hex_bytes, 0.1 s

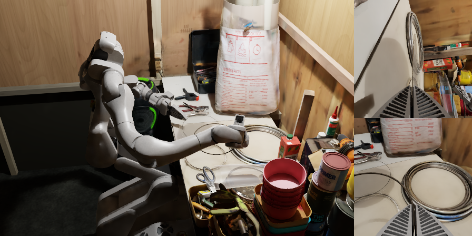R 283 1037 1341, 19 63 75, 97 0 -25, 4. L 46 1166 1704, 80 23 -56, 11 -97 -23, 2. Base. Camera 1237, 0 56 83, 100 0 0

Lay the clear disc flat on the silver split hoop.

800800800800800800FFF77B82B867800800800FFF800800800
